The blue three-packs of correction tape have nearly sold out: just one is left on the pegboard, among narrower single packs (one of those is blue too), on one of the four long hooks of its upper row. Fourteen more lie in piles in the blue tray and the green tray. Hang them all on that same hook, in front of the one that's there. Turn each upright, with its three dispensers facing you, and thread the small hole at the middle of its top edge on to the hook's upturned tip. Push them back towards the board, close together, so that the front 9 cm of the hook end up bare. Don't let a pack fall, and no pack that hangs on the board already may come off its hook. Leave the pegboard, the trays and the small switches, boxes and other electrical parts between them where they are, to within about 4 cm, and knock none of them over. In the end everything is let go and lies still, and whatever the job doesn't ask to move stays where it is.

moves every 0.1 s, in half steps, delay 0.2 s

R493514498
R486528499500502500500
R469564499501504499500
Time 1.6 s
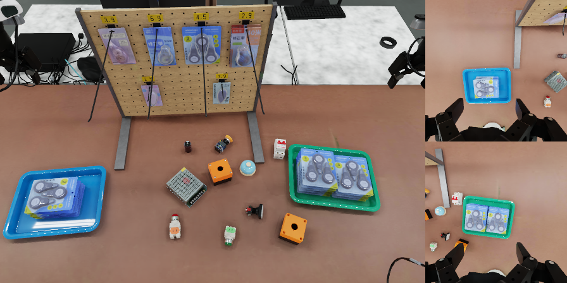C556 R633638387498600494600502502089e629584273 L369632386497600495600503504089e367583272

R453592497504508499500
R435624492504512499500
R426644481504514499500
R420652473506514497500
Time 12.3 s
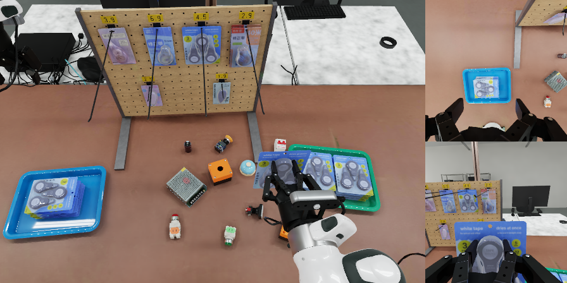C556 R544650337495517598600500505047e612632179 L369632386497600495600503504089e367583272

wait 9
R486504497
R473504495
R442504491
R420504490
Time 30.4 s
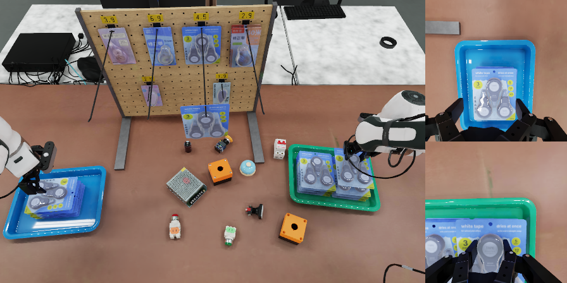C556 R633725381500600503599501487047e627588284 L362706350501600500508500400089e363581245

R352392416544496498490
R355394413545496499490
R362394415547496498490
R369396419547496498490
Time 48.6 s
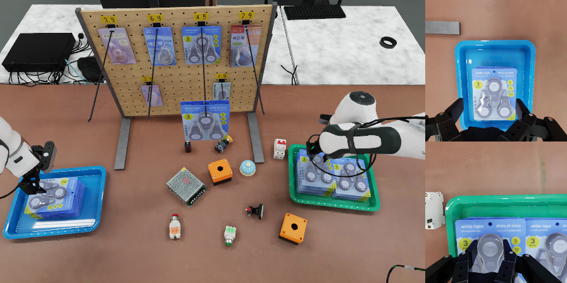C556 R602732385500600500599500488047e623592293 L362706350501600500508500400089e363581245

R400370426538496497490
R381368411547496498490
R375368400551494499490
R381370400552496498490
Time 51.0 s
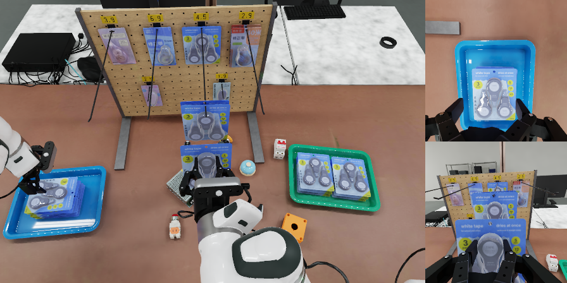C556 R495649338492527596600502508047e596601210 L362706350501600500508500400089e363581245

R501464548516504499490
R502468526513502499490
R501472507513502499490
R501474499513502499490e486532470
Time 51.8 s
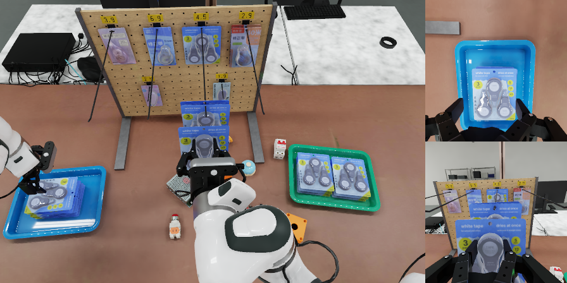C556 R494645349493523597600501506047e589603214 L362706350501600500508500400089e363581245

R507476499511504498490
R504482499510502499490
R504488499506502500490
R504496499
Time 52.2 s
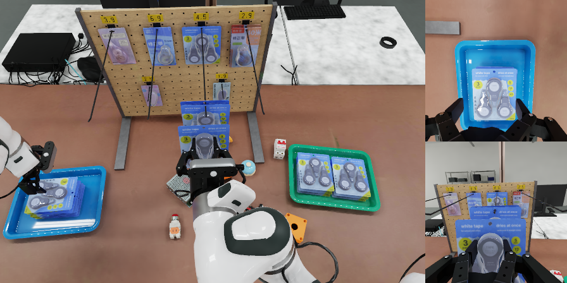C556 R494643349494519598600500506047e588605212 L362706350501600500508500400089e363581245

hold
R503504500
R504506502
R504508502
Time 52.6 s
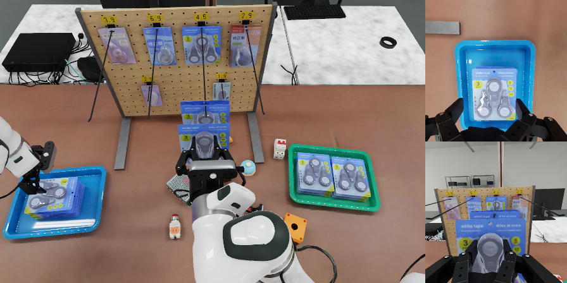C556 R494641349495516599600500505047e587608209 L362706350501600500508500400089e363581245

R503508500
R501508499
R500506497
R499504499
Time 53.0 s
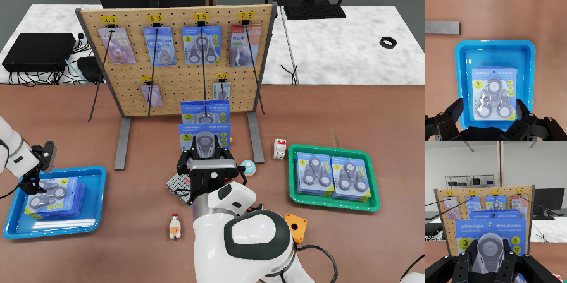C556 R494641349495516599600501505047e586608209 L362706350501600500508500400089e363581245

R499504499
R497500508
R496498520
R496496528
R494494535
R490494534
R487494531
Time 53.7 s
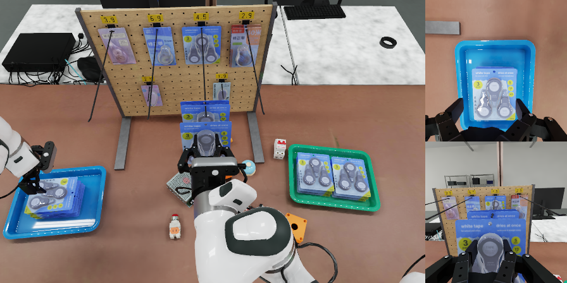C556 R495641351495517598600501505047e586608210 L362706350501600500508500400089e363581245

R485498525
R483502523
R489500518
R495498515
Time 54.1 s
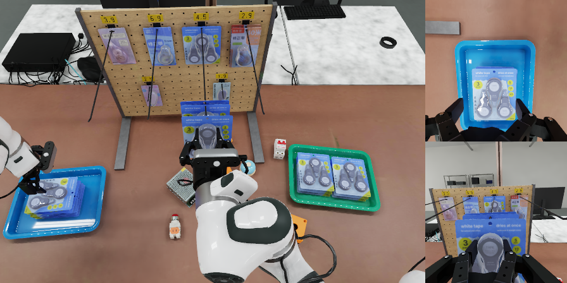C556 R496641355495517598600501504047e584608212 L362706350501600500508500400089e363581245

R497500514
R495500510
R495498507
R495498507
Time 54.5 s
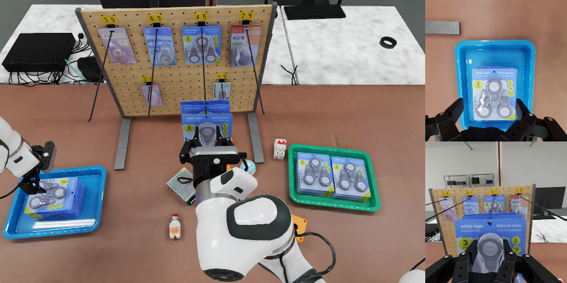C556 R496641356495517598600501505047e583608212 L362706350501600500508500400089e363581245

R495498507
R495498507
R495498507
R495498507
R494500505
R494500503
R494502500
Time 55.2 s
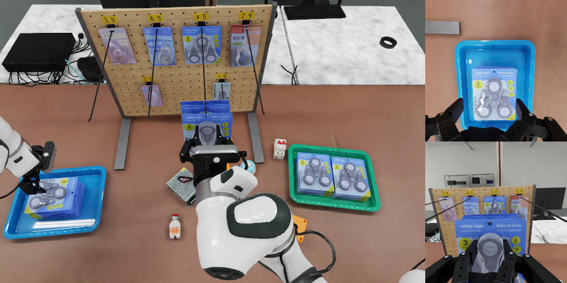C556 R496641357495517598600500505047e583608213 L362706350501600500508500400089e363581245

R494502497
R496500496
hold
hold
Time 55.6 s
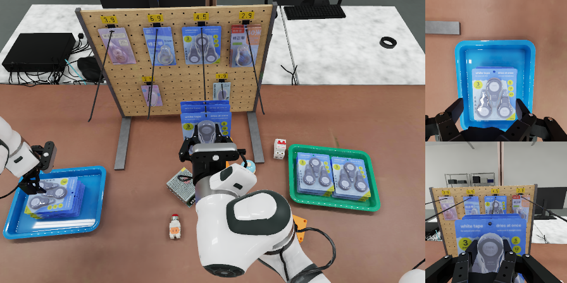C556 R495641358494518598600500506047e583607214 L362706350501600500508500400089e363581245

hold
R504498499
hold
hold
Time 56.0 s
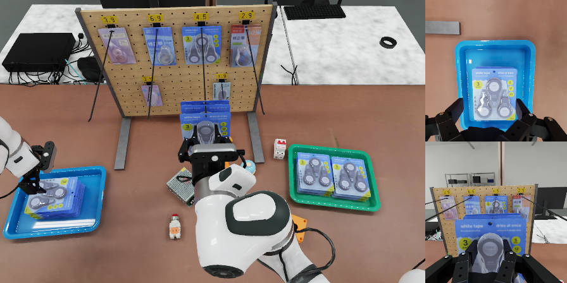C556 R495641357495518598600500506047e583607215 L362706350501600500508500400089e363581245

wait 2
R500502506
R498504513
R496506525508500500490
R494506538514500501490
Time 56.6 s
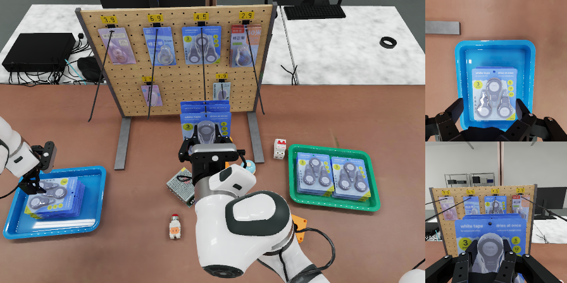C556 R495641358495518598600500505047e583607215 L362706350501600500508500400089e363581245

R492504548521500499490
R491500552526498498490
R494496538524498497490
R498494521519500497490
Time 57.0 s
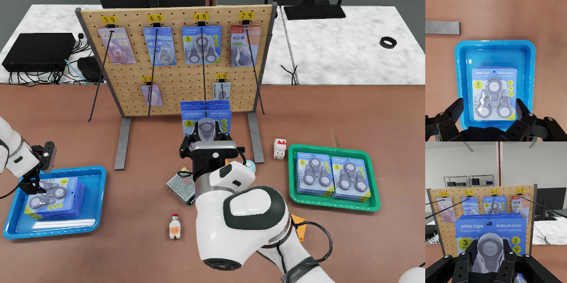C556 R495642361495516599600501505047e581608216 L362706350501600500508500400089e363581245

R497494508516500496519
R496494501511498498519
R497494503507498499519
R498494504507498499512
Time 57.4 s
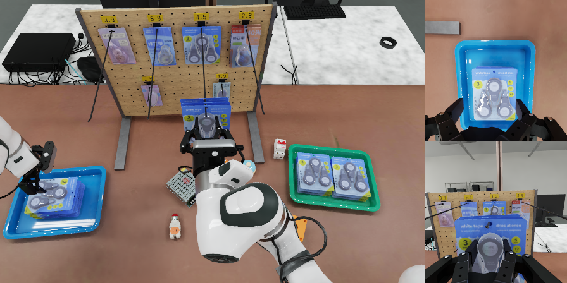C556 R495643366496509600600500504047e575614216 L362706350501600500508500400089e363581245

R498496504
R498494504
R500494503
R501494501
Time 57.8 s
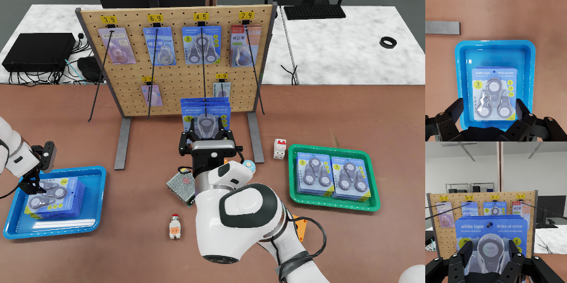C556 R495642366495507600600500505066e574616215 L362706350501600500508500400089e363581245

hold
hold
R504502499
R505506485
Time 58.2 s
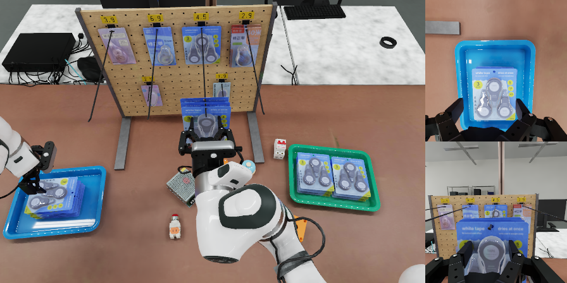C556 R494641366495504600600499505066e572619214 L362706350501600500508500400089e363581245

R505506471
R516514444493500501500
R529522422490502501500
R576546432477506502508
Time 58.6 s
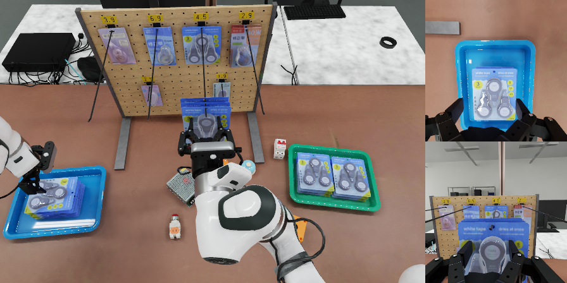C556 R494641365494504600600499506066e573619212 L362706350501600500508500400089e363581245

R619572453463508501508
R654598475449508501513
R669620489439506499506
R667640493431504499513
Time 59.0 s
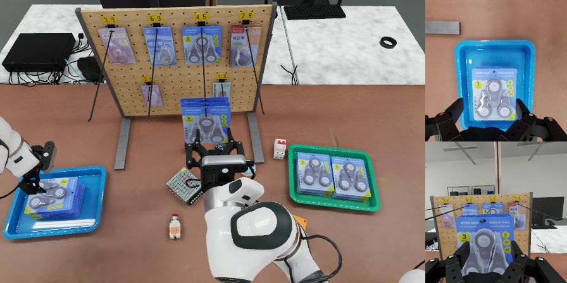C556 R499642357494505600600501506073e579618206 L362706350501600500508500400089e363581245

R662654493427502497507
R653662495425500495510
R647668495425498495500
R642670500428496496500e607400608
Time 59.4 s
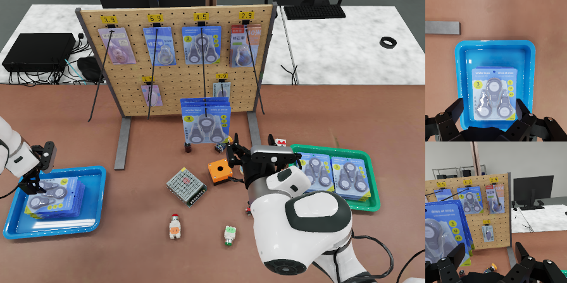C556 R529650358499528596600505499086e596604206 L362706350501600500508500400089e363581245

R637670501429496494500
R634668504429496494500
R630666505431496493500
R626668507432494494500
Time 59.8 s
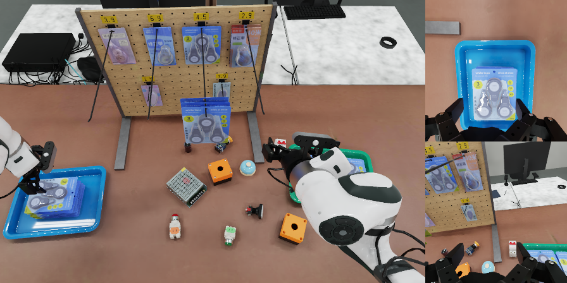C556 R551662362500550586600507495089e610593214 L362706350501600500508500400089e363581245

R624670508432492494500
R624670508432492494500
R623668507432490492500
R622668505432490492500
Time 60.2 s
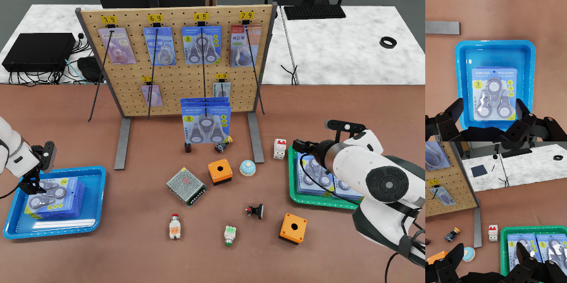C556 R578677368500573568599509490089e625585229 L362706350501600500508500400089e363581245

R622664505434490490500
R620658509434490490500
R620654512433490489500
R617652515433488489500
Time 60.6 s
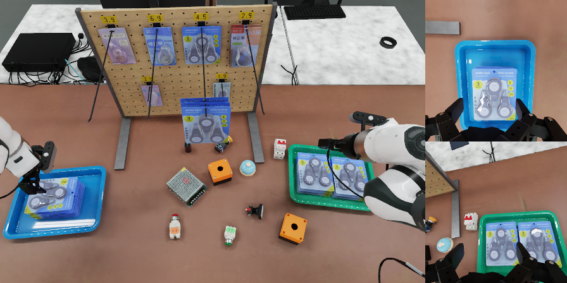C556 R602691372498588548598510486089e635582243 L362706350501600500508500400089e363581245

R615650519434488490500
R604646519438486489500
R594642517442486491500
R559638508451484491500
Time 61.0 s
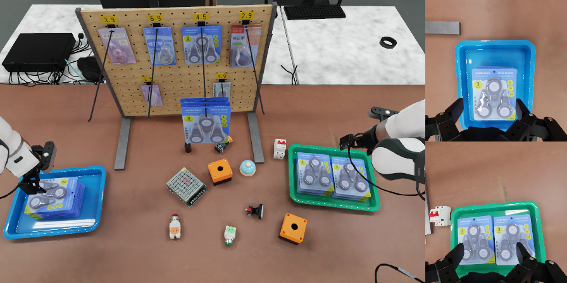C556 R625704376497597525598508482089e635582259 L362706350501600500508500400089e363581245

R534634499458484493500
R506622486466484493500
R488610475472484496500
R477588469476484498500
